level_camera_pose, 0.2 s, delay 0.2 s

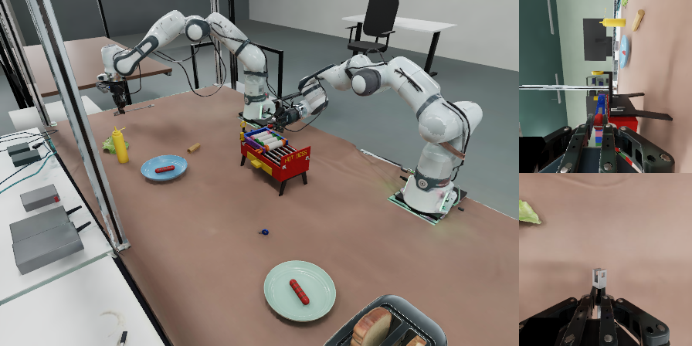R -781 725 1746, -4 100 -2, -66 -1 75, 8. L 53 656 1409, -68 0 -73, -2 100 1, 15. Camera 806, 0 55 84, 100 0 0
R305681686496600498434499575008 L513664602432500427498600501015

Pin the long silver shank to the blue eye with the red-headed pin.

R306650687498600498434500575000 L513664602432500427498600502000
